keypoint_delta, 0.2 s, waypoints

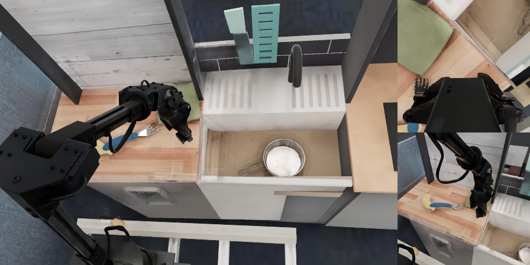R -162 643 301, -3 100 -2, 66 0 -75, 36. Camera 802, -16 90 41, 98 18 0

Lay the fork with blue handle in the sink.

R468498500501500507501500496
